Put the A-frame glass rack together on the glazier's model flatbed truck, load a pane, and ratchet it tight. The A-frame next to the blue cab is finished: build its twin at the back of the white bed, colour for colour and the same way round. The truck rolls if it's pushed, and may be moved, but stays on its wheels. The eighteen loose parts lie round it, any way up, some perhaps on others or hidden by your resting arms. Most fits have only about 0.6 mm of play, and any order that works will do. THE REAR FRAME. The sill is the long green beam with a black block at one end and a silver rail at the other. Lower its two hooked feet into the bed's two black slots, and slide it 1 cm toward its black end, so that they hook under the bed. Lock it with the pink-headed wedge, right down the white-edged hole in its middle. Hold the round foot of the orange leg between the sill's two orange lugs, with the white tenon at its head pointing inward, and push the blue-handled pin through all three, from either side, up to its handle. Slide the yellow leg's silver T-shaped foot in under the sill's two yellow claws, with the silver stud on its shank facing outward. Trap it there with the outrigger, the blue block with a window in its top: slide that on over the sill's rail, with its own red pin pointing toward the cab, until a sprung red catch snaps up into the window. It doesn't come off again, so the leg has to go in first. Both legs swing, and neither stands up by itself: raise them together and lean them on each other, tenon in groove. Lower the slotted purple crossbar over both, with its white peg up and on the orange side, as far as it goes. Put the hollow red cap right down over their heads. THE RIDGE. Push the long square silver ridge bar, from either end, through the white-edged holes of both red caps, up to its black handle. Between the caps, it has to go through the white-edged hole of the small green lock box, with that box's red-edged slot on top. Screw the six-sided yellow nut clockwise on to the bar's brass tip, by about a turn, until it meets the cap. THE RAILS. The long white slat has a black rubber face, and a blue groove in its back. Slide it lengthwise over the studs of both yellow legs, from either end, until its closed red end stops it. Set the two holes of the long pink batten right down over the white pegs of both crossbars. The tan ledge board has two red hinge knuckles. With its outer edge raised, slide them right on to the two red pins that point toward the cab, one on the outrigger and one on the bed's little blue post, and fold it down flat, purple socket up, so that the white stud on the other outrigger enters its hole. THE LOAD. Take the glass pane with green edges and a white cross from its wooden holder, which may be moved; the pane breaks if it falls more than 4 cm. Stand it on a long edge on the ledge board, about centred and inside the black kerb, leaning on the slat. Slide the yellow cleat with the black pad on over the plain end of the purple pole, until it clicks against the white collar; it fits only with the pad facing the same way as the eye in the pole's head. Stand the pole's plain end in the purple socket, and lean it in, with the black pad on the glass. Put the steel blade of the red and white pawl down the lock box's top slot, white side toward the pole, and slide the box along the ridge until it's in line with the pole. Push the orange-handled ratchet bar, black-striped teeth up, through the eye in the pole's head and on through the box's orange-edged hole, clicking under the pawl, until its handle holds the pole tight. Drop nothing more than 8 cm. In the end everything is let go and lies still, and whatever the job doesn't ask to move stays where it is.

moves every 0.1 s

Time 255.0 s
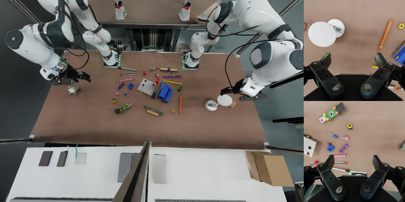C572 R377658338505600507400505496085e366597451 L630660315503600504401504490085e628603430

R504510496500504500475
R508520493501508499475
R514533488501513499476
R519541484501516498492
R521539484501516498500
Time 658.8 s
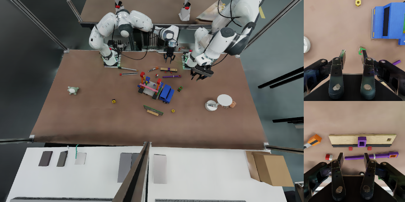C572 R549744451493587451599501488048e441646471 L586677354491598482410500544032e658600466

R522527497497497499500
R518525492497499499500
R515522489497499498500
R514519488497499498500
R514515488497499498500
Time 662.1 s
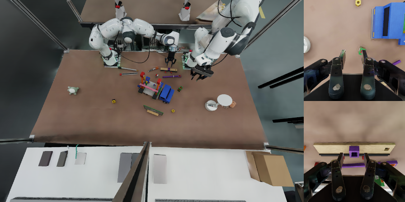C572 R554756447494586449599500489048e445659471 L586677354491598482410500544032e658600466

R498498500
R499498500
hold
hold
hold
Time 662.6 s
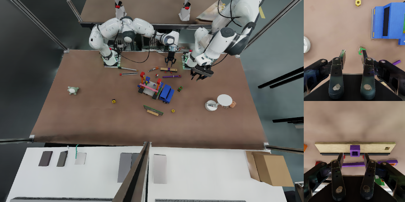C572 R554755447494585448599500489048e445658471 L586677354491598482410500544032e658600466

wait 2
R501504497
R500507495
R501510494
R502509495
R503509495
R505510495500498498500
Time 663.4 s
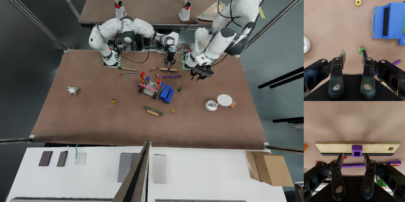C572 R553757446493585448599501488048e445658470 L586677354491598482410500544032e658600466

R505512494
R505513494
R504510495
R505507497
R506505498
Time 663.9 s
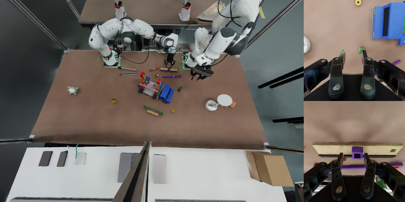C572 R552759445493585448599501489048e445658469 L586677354491598482410500544032e658600466

R506504499
R506504499
R506504499
R505504499
R504504499
R503504500
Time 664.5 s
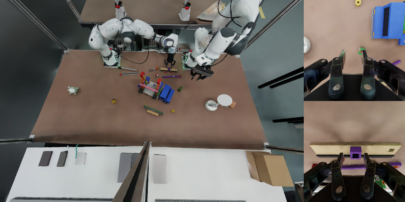C572 R553759444495585448599500490048e445658469 L586677354491598482410500544032e658600466

R502503501
R502502501
R502501501
R502499501
R503499501
R503499500
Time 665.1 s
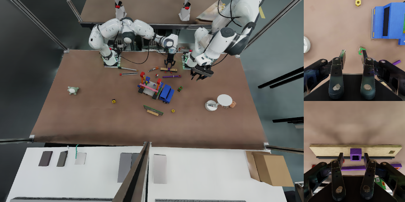C572 R553760444495586448600500490048e445658469 L586677354491598482410500544032e658600466

R502499500
hold
hold
hold
hold
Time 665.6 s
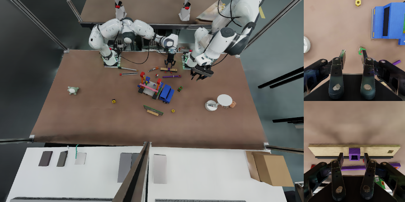C572 R554760444495585448600499490048e445659470 L586677354491598482410500544032e658600466

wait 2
R499501499
R499502498
R499504497
R499505497
R499504498
R500502498
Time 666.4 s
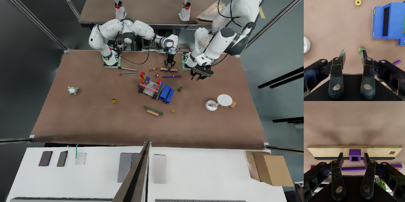C572 R554762444495585448599500490048e445660469 L586677354491598482410500544032e658600466

hold
hold
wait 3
R500501500500500501460
R500500500500500501460
R500500500500500501460
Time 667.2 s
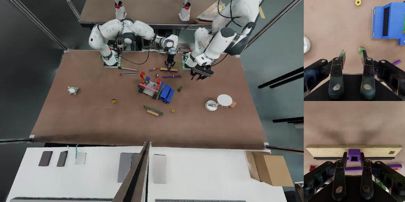C572 R554762443495585448599499490028e446660469 L586677354491598482410500544032e658600466

R499500500500500501470
R499500501500500501474
R499500501500500501474
R499500501500500501474
hold
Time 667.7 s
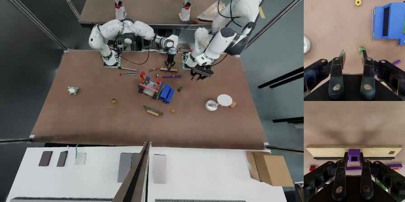C572 R554762443495585448599500489026e446661470 L586677354491598482410500544032e658600466

hold
hold
hold
hold
hold
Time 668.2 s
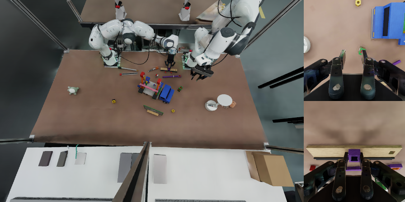C572 R554761443494585447599500489026e446661470 L586677354491598482410500544032e658600466

hold
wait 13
R499489501 L489501501501500499518
R499478501 L478502502502500499518
R493467493502501499490 L463503503503500498517
R488457484503502498490 L453504503504499497505
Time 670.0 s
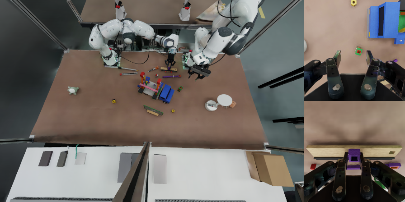C572 R554759443494585448599500490026e445659469 L580677356490598483411498545050e657600464

R483456479503503498490 L455504499504498496500
R473460471506505498490 L454504495504498495500
R467466467507506497490 L454503493504498495500
R463470465509506496490 L452503493504498494500
R469478474507505497490 L465502492503497495500
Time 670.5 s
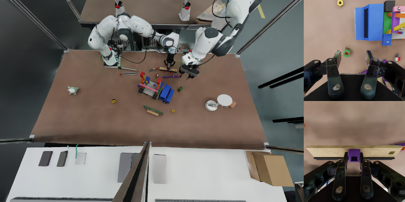C572 R548748432493588453599499483026e441646462 L564679359490599487411497546050e647597459

R467479475507505497490 L464502493504497494500
R467479476507505496490 L462502495504497495500
R465478472508506496490 L456502496505498495500
R471481478507505496490 L466502495503498495500
R469479475507505496490 L471502493502498494500
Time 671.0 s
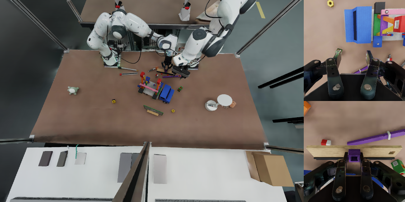C572 R540743422491592461597499476026e434636455 L551679360492599491411497546050e635595455

R468478474507506496490 L475502493502498495500
R465477471508506496490 L475502495503498496500
R471480478506505496490 L481501495502498496500
R470479476506505496490 L480502495502498496500
R469478475507506496490 L478502496502498496500
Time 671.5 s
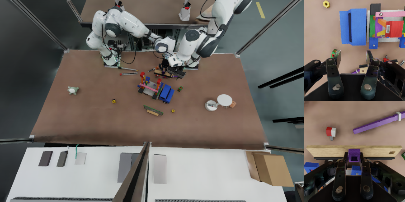C572 R532738412491595469595499469026e428629449 L544680360494600493411498545050e627595453

R466477471508507496490 L474502496503498496500
R472480477506506496490 L479502495502498496500
R471479475506506496490 L477503495502499496500
R470480475506506496490 L475504496502499496500
R469480474506507496490 L474504497502499496500
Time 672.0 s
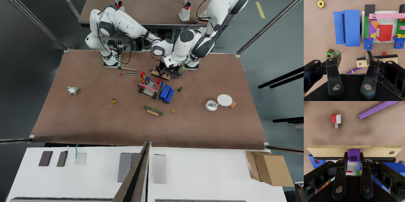C572 R523733402490597478593501462026e422624444 L537680360494600495410497544050e620596452

R467481470506507496490 L469504497503499495500
R465482468505506496490 L464504497503499495500
R469491473503504496490 L461507496503500495500
R474500479501503497490 L460509495502500495500
R481507489500502497490 L461512495502500495500
